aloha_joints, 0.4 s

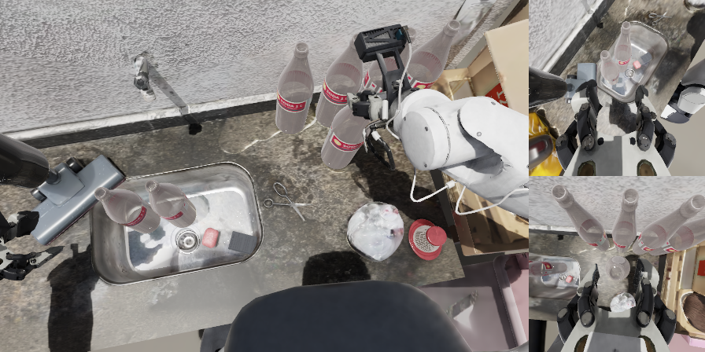R joints 52 -39 -25 -110 25 44 50, 510 -192 464, 67 12 -73, 16 -99 0, 63. L joints 120 -30 -151 -108 -20 -54 -83, 323 417 392, 47 -60 -64, -79 -62 0, 63. Camera 190 30 1053, 30 -3 -95, -10 -99 0
[2.089, -0.524, -2.641, -1.885, -0.351, -0.936, -1.444, 0.52, 0.900, -0.679, -0.435, -1.918, 0.440, 0.775, 0.871, 0.52]

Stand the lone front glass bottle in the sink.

[2.089, -0.524, -2.641, -1.885, -0.351, -0.936, -1.444, 0.53, 0.898, -0.682, -0.433, -1.917, 0.440, 0.771, 0.871, 0.50]
